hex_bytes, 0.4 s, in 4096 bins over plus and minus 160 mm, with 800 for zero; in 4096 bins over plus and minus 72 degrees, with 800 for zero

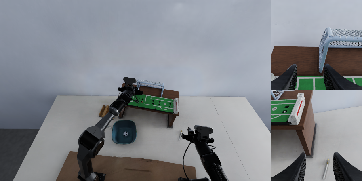R 340 713 327, 6 51 86, 99 9 -12, 35. L -16 668 617, 17 52 84, 98 1 -21, 38. Camera 987, 1 75 66, 100 -1 0

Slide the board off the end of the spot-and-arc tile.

ACD567BBC7937AE7E6A8054B4B75F68137AD7F3A96
